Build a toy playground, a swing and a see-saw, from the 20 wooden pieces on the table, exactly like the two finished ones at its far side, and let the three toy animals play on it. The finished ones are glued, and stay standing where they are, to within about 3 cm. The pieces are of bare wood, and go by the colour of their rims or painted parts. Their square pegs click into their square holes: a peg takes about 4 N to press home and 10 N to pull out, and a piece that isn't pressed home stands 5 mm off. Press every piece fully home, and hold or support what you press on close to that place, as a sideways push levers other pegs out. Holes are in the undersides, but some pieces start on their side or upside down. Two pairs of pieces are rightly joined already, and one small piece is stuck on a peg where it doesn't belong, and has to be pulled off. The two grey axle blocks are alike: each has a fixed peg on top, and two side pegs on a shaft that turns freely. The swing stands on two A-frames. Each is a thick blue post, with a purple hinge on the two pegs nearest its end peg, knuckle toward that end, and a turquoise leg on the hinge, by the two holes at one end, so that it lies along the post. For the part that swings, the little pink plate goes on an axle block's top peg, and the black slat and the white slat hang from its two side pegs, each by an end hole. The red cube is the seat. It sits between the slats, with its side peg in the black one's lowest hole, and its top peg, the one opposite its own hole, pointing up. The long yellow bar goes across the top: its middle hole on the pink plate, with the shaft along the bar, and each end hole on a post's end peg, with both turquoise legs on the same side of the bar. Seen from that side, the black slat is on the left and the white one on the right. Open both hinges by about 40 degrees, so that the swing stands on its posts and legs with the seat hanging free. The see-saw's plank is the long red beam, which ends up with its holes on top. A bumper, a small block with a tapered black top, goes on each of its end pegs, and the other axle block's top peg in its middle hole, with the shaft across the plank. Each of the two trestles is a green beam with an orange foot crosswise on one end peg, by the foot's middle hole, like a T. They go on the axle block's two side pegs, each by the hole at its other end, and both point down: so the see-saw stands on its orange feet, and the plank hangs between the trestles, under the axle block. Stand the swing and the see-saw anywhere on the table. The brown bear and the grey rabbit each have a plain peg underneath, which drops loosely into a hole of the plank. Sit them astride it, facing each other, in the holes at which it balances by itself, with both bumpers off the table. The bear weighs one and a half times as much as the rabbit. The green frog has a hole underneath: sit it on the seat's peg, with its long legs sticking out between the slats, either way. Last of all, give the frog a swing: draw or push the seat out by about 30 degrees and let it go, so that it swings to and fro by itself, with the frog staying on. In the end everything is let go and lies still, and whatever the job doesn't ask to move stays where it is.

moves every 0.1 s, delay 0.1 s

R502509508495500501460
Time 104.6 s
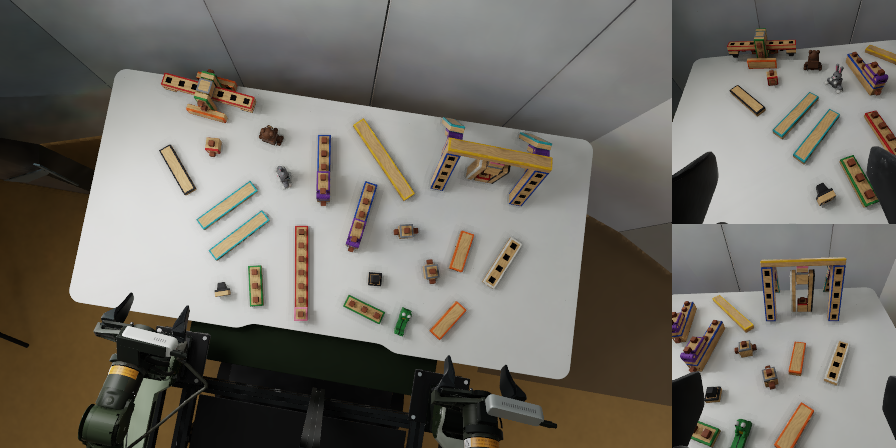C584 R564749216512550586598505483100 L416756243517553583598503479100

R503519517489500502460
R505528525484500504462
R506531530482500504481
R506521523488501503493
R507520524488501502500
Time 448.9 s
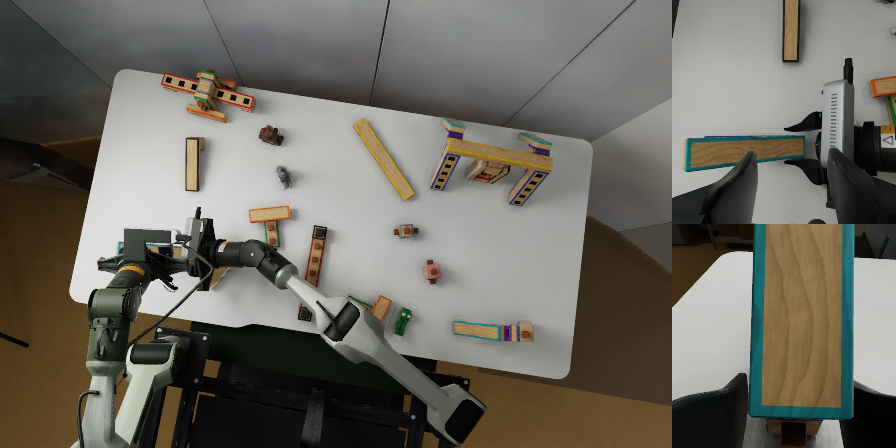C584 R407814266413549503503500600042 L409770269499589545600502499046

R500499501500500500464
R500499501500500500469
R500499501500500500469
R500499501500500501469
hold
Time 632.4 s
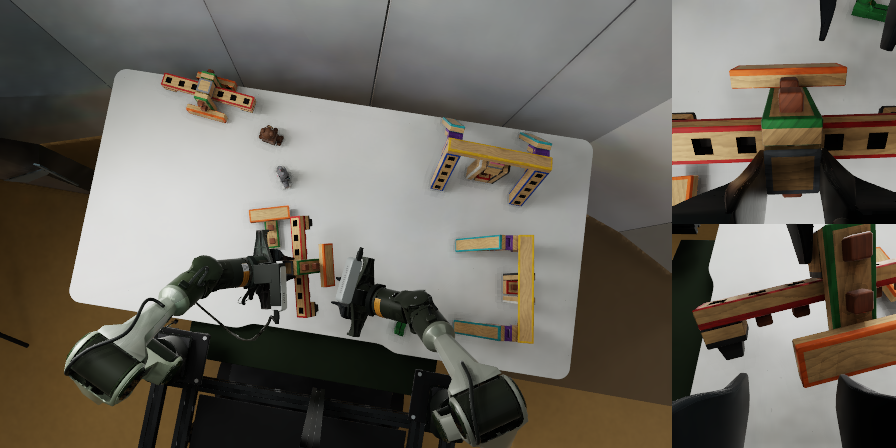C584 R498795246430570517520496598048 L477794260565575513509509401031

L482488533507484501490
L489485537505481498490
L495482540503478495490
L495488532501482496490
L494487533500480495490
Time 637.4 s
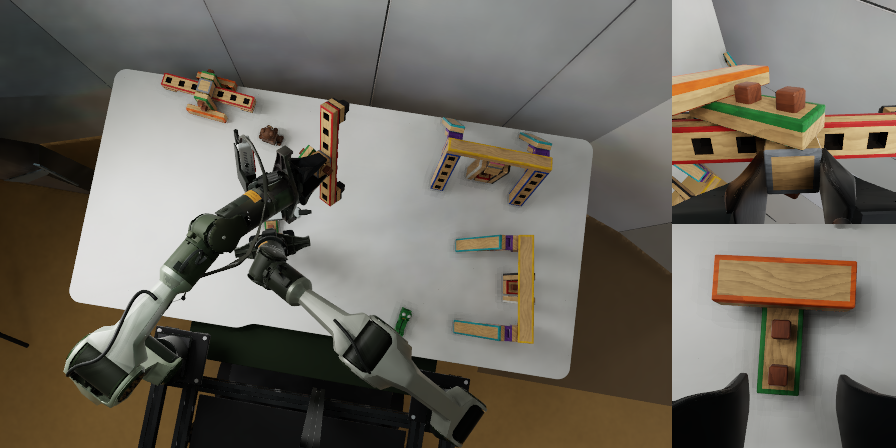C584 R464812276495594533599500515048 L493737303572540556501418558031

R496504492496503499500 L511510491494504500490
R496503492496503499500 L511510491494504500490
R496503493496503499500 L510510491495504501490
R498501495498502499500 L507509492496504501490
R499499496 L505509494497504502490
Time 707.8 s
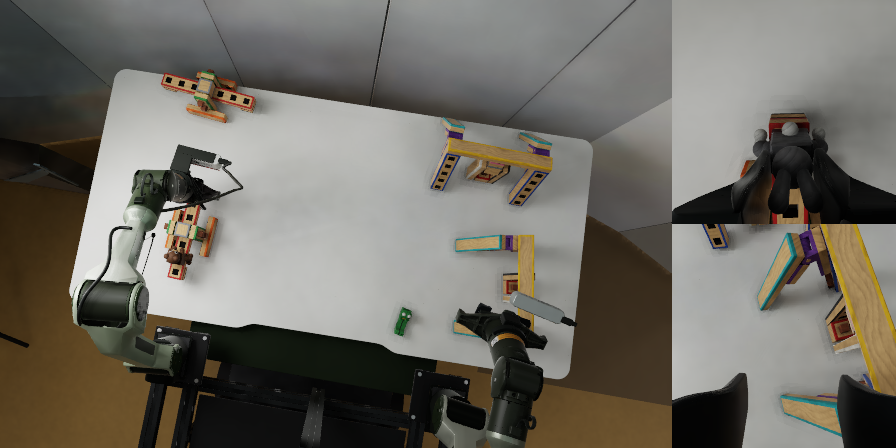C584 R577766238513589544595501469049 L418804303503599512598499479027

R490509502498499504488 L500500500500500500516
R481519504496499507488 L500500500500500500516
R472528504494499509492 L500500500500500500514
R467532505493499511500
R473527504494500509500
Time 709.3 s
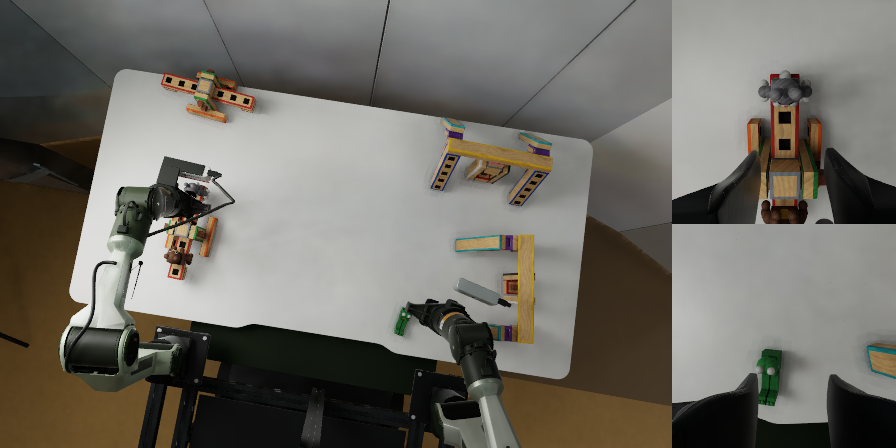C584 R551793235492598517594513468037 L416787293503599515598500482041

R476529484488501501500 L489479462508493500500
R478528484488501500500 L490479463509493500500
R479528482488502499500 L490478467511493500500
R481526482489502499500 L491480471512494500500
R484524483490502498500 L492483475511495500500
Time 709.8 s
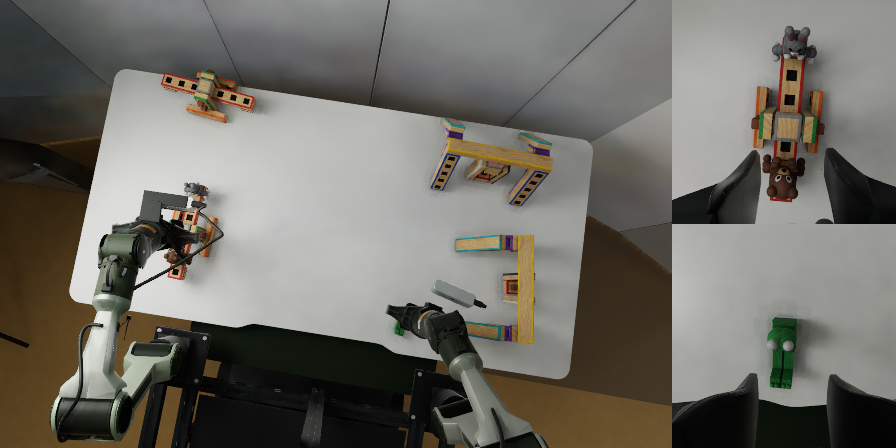C584 R542804229493600501593507465037 L412776278501596530600502491041

R487520485491501498500 L493487480509495500500
R490518487493501499500 L495491485508496500500
R493515490495501499500 L496493488506497499500
R495513492496501499500 L496495490505497499500
R496512492496500499500 L497496492505498500500
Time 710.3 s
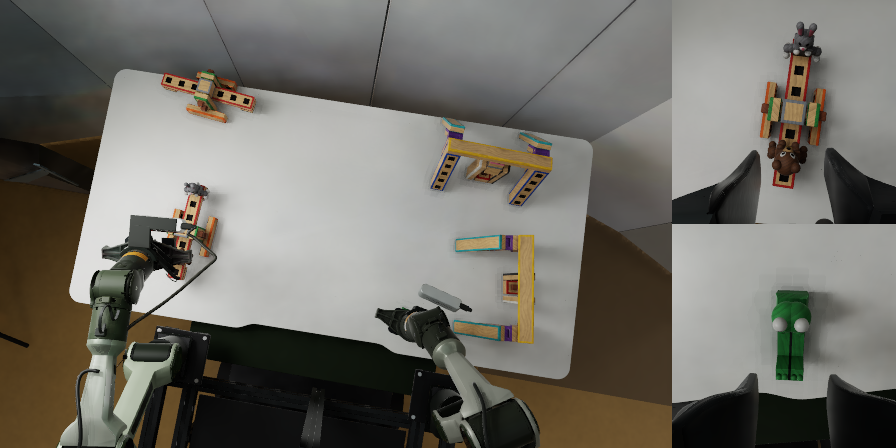C584 R538810226494600494593503464037 L410772272500592539600502496041

R497511492496500499500 L498497493504498500500
R497511491497500499500 L498497493504498500500
R497510491497500499500 L498497494504498500500
R497509492497500499500 L498498495503499500500
R498506494497500499500 L499500496
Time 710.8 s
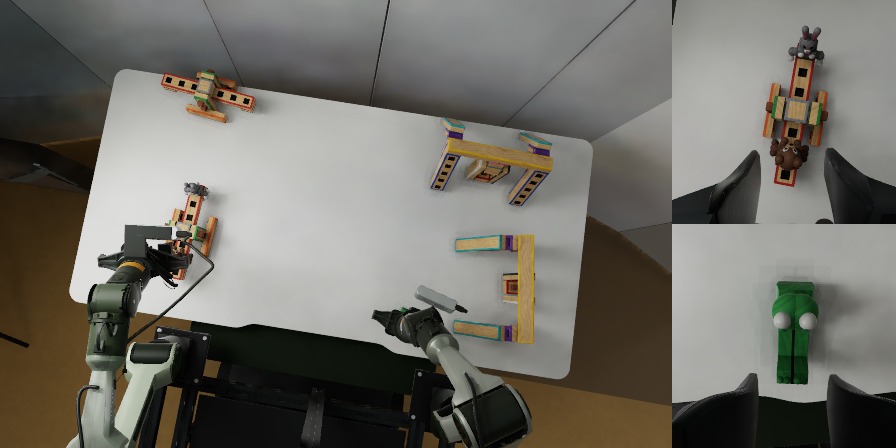C584 R537813224495600491593501464037 L409770270499590544600502498041

R499504495 L499501497
R500503495 L499501498
R500502496 L499502498
R499502496 L500502498
R499502497 L500502499
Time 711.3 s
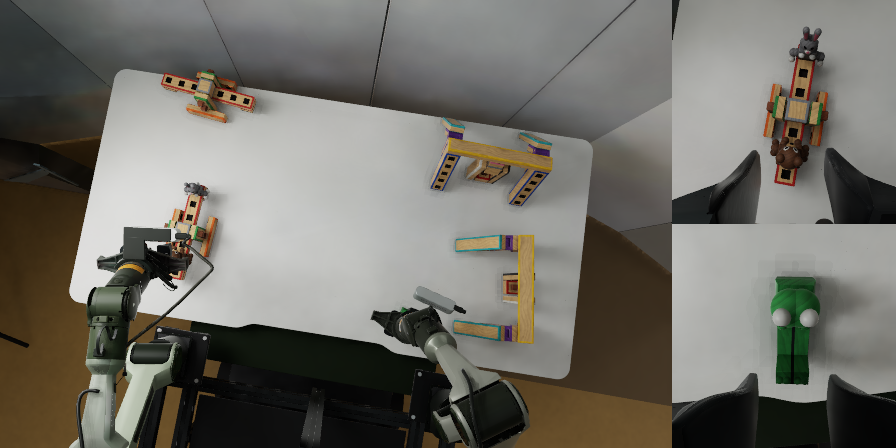C584 R537814223496599490593500464037 L409770269499589545600502499041

R500501497
hold
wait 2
R500506499
R499512499
R499514499
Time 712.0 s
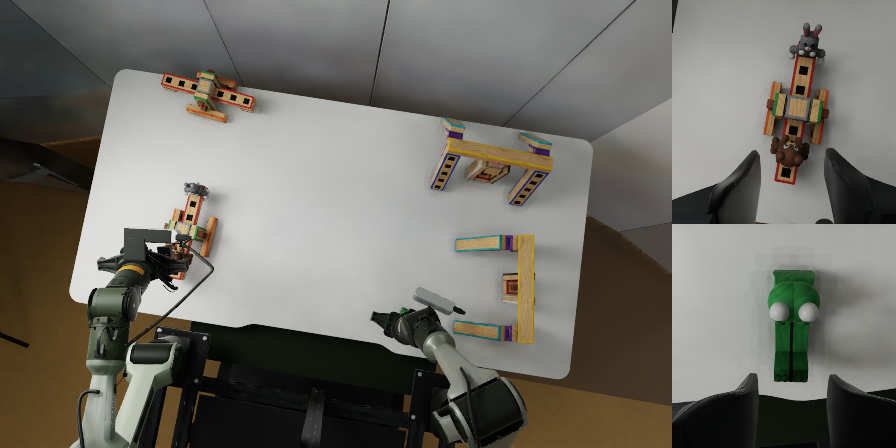C584 R537816222496599489593499463037 L409770269498589545600502499041

R499510500
R499508501
R499508500
R499508500501500500500
R499509499
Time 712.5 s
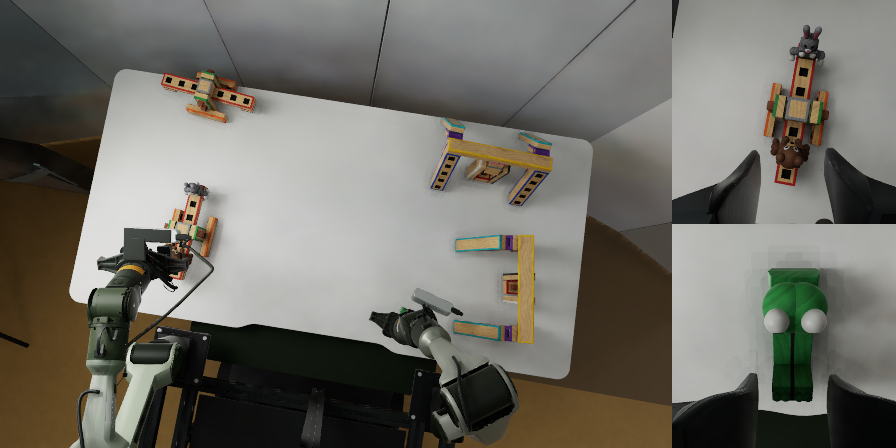C584 R537820222496599489593499462037 L409770269498589545600502499041

R499509499
R500507500
R500504500
hold
hold
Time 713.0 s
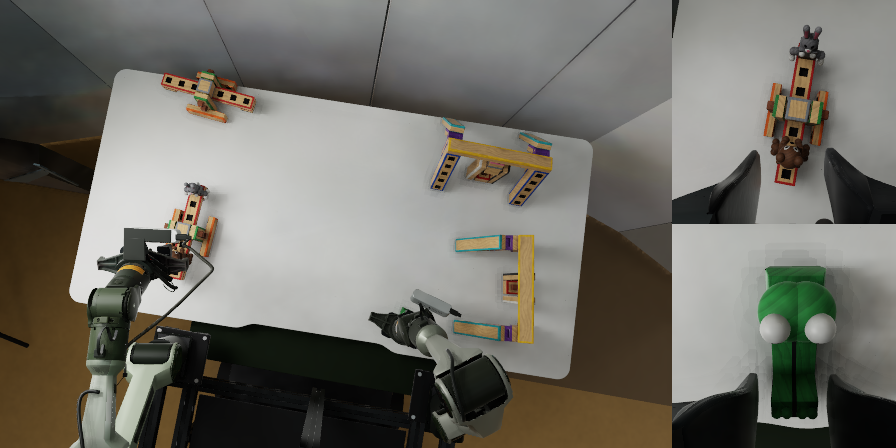C584 R536823222496599489592500462037 L409770269498589545600502499041

hold
hold
R500500500500499500462
R500500500500500500462
R500500500500500500477
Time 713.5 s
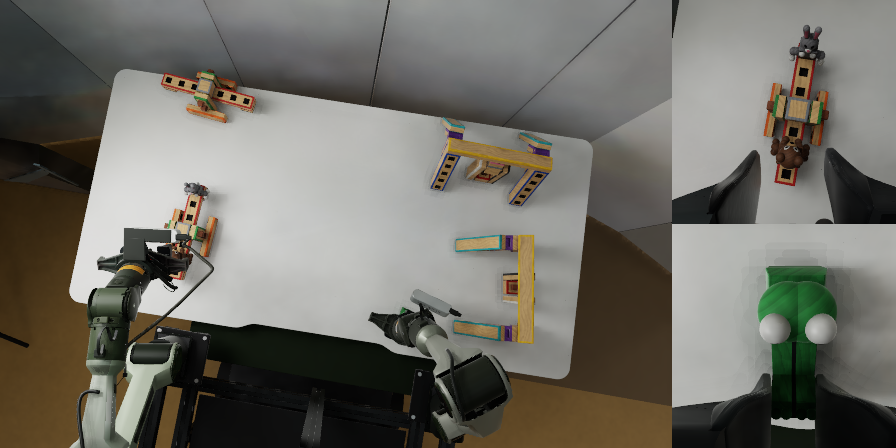C584 R536823222496599489593500462022 L409770269498589545600502499041

R500500500500500500480
R500500500500500500480
R500500500500500500480
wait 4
R499490504500501500490
R499479508499503500490
R498479523500509501490
R498482535500513500490
R499488535500513500490
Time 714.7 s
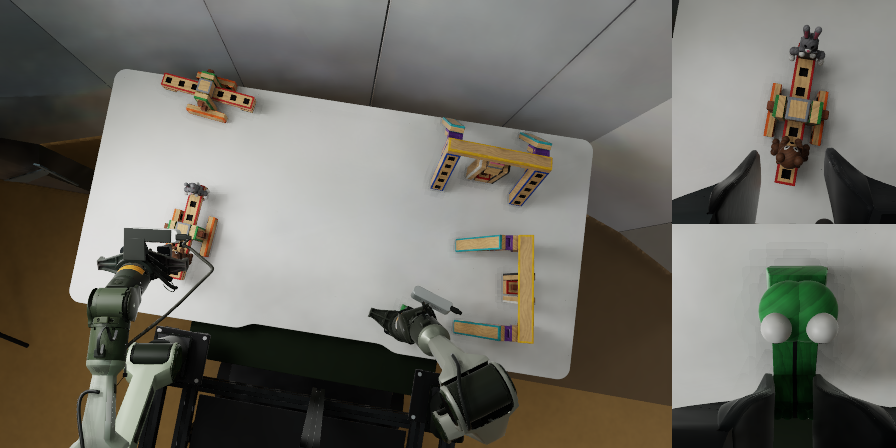C584 R535818227494599490590501456021 L409770269498589545600502499041

R502492537500513499490
R505495538498514499490
R505496536498514499490
R507496539499515499490
R510496540499515499490
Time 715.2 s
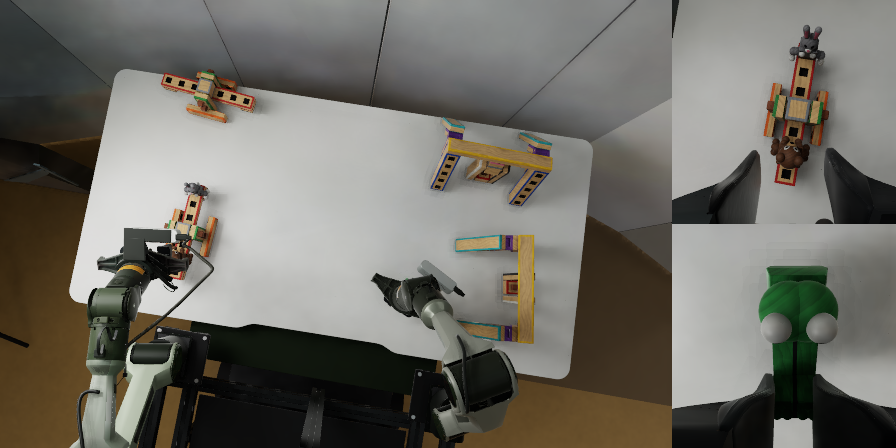C584 R535817241492599491581501441021 L409770269498589545600502499041

R511496539499515499490
R513496539500514499490
R514496536500513500490
R514496532500512500490
R512496527500510499490
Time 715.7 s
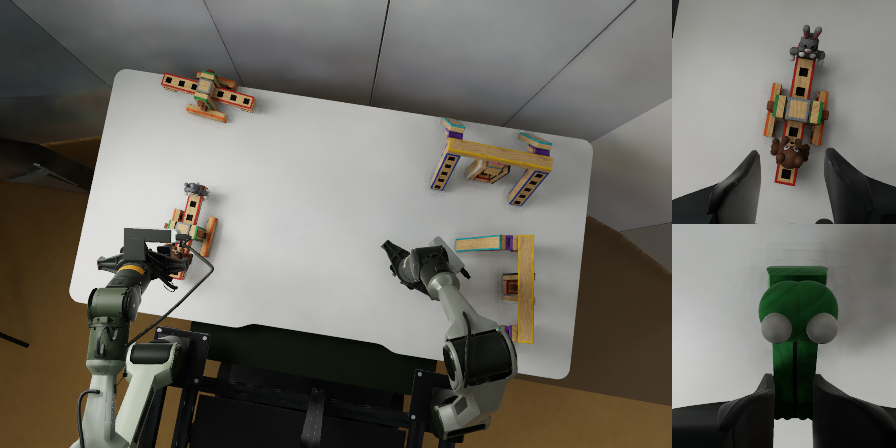C584 R539817257491599494567501426021 L409770269498589545600502499041

R508496517499507499490
R506500512499505499490
R507504510499504499490
R507505510499504499490
R507504510500503499490
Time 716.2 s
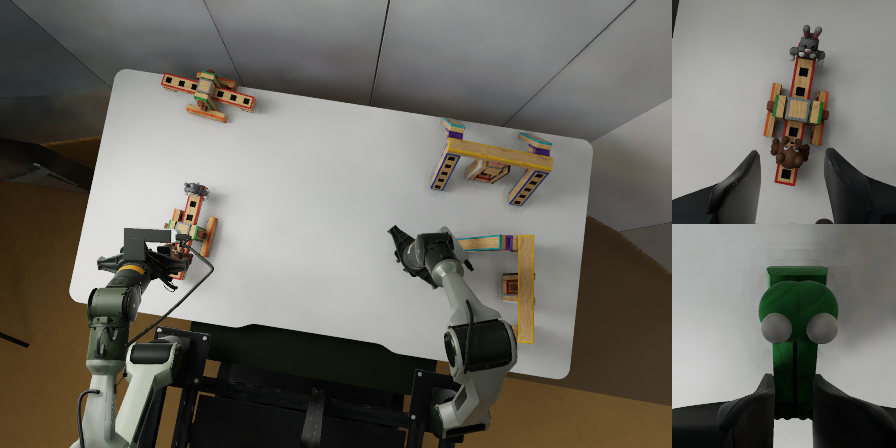C584 R541818263491599494561501421021 L409770269498589545600502499041

R506503510501503500490
R506503510
R506503512501503500490
R505502512502503500490
R504500510
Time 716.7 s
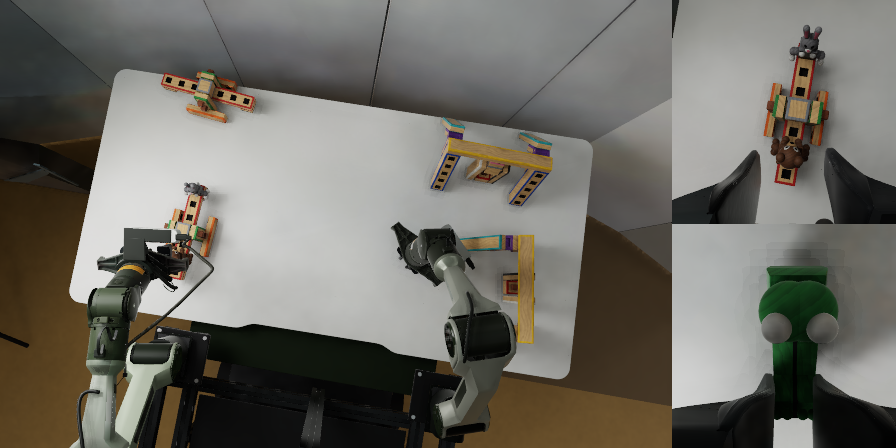C584 R543821265491599492558499419021 L409770269498589545600502499041

R503498508
R502497508
R502497507
R502497507
R502497506
R501497505
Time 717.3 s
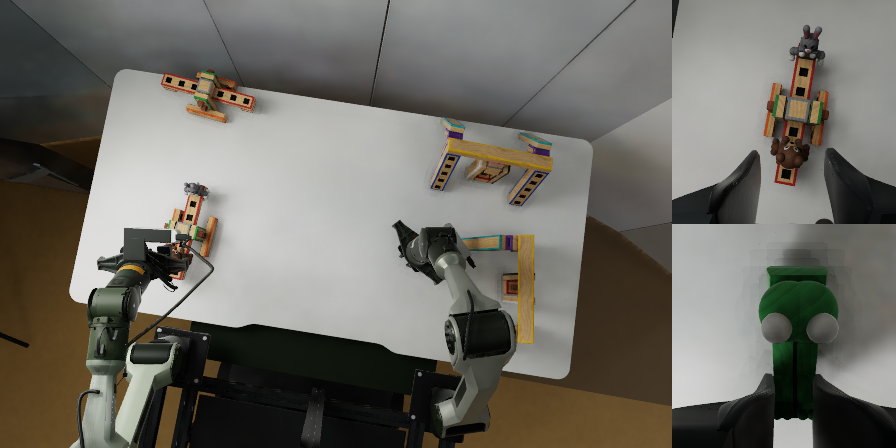C584 R543821265491599493558500418021 L409770269498589545600502499041

R501498504
R500498502
R500499501
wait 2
R500502500
R500506500
R500508500
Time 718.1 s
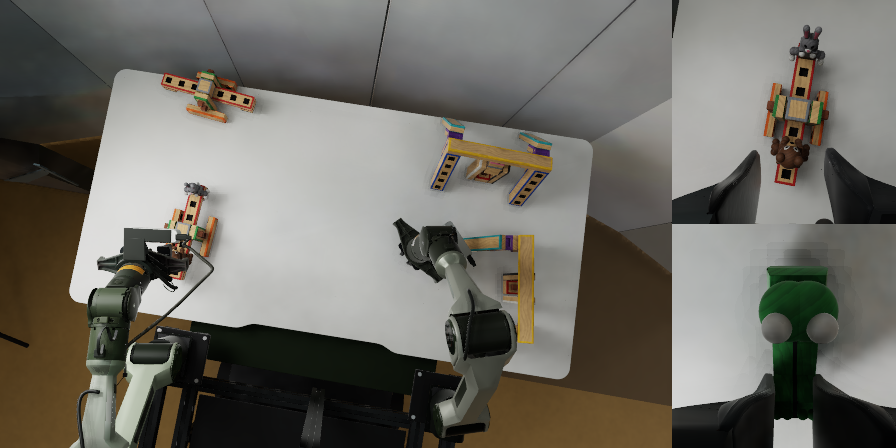C584 R543821267490599494557501418021 L409770269498589545600502499041

R501508499
R501506498
R500504498
R500503498
R500503497
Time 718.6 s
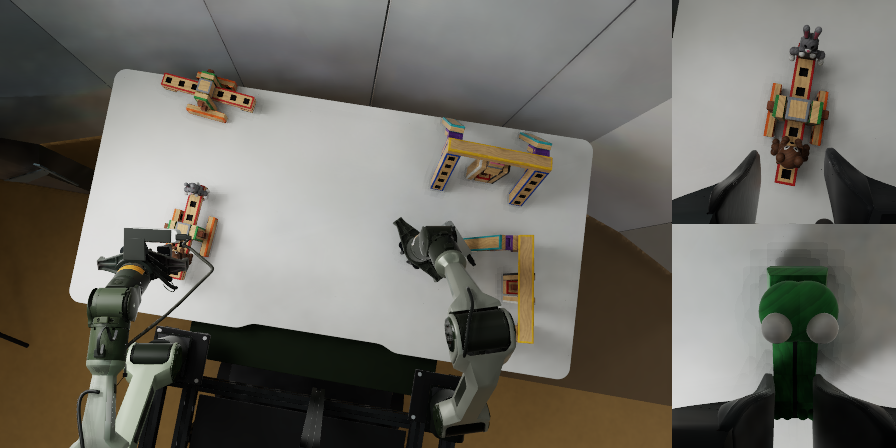C584 R543822267491599495557501418021 L409770269498589545600502499041

R500503498
R500502498
R500501498
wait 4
R500501499499500500517
R500501499499500499517
R500501499499500499514
hold
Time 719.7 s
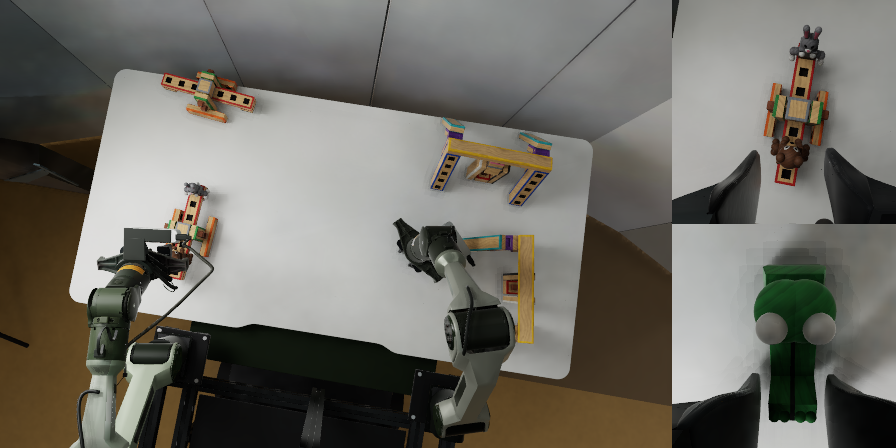C584 R543823267491599494557500418036 L409770269498589545600502499041

hold
hold
hold
hold
hold
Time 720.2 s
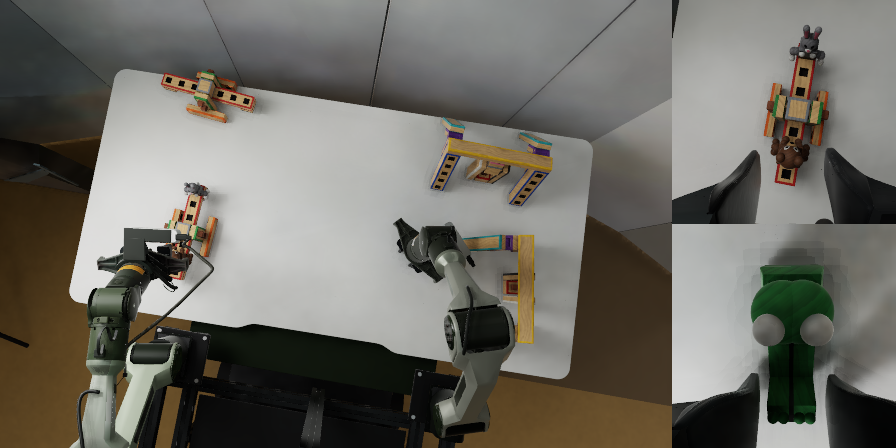C584 R544823267491599494556500417036 L409770269498589545600502499041

R501486502501498500500
R502473501501497500500
R501471498500489498500
R500475495500482496500
R499486492499477495500
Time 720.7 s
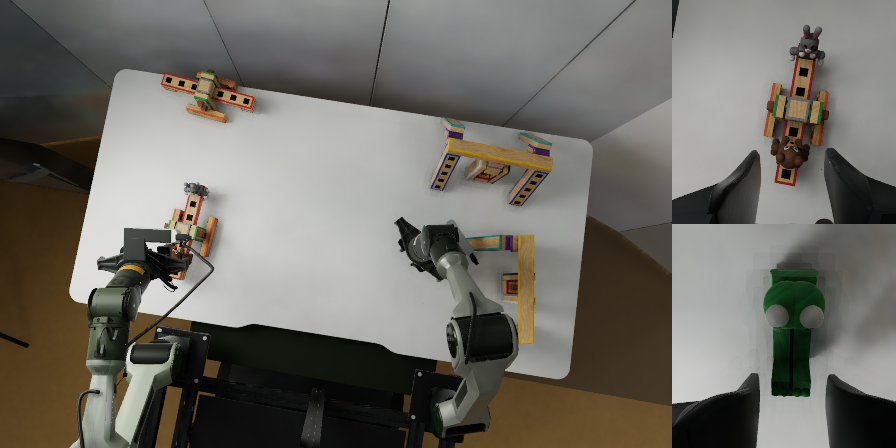C584 R544818267492600494560500420036 L409770269498589545600502499041

R499492491499474494500
R499495491499474494500
R499495491499473494500
R499496491498473494500
R500496489498473494500
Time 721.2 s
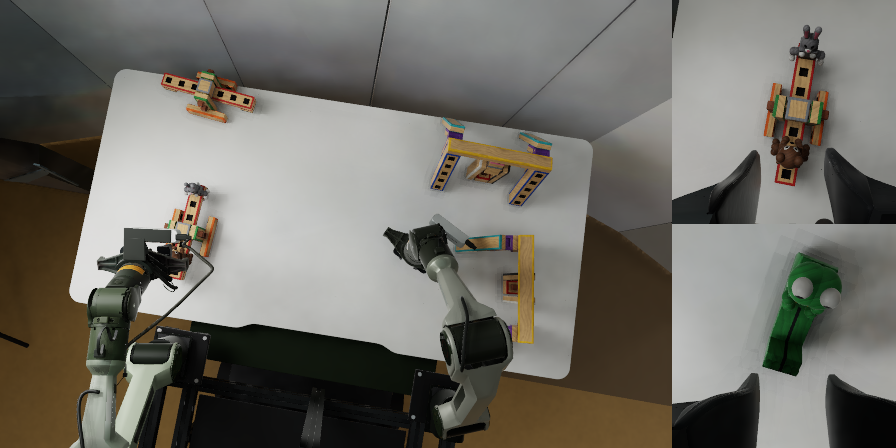C584 R543816265503600493585494448036 L409770269498589545600502499041

R501497489497474494500
R501497489497474494500
R502496490497474494500
R502497490496474493500
R502496490496474493500
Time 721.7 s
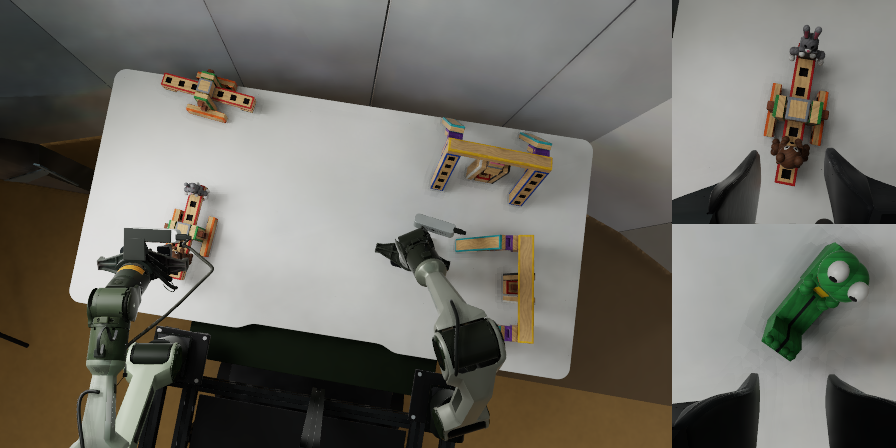C584 R543816262512599493597487477036 L409770269498589545600502499041

R502496491496474493500
R503497491496474493500
R503497492495474493500
R503497492495474493500
R503497492495474492500
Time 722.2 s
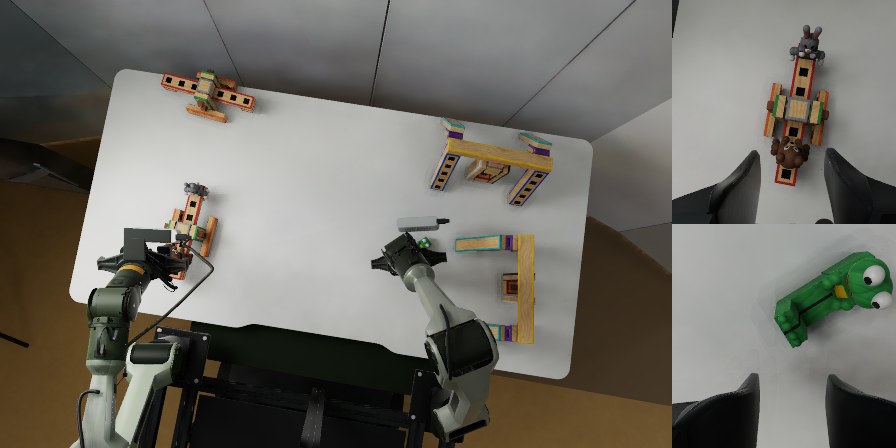C584 R544815260522597495597479512036 L409770269498589545600502499041

R503498492494474492500
R504497493494474492500
R504498494494475492500
R504498493494475491500
R504499494493475491500
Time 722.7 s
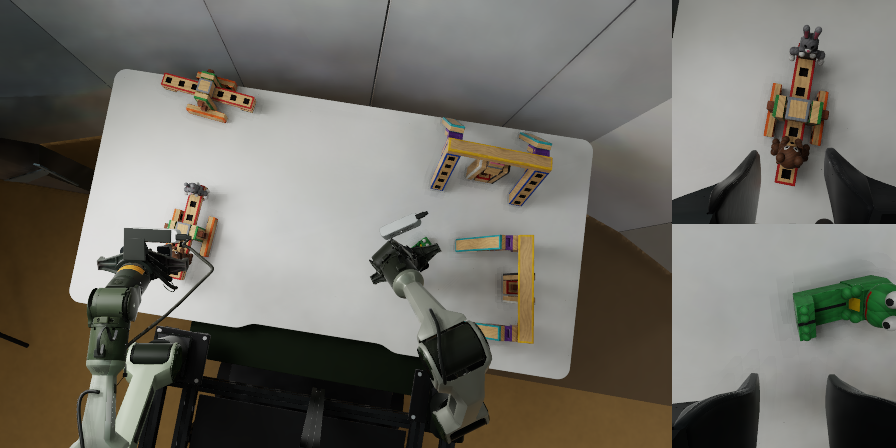C584 R544815260531595499585472546036 L409770269498589545600502499041

R504499494493475490500
R504499494493475490500
R504500494492475490500
R504500495492475490500
R504500496492475489500
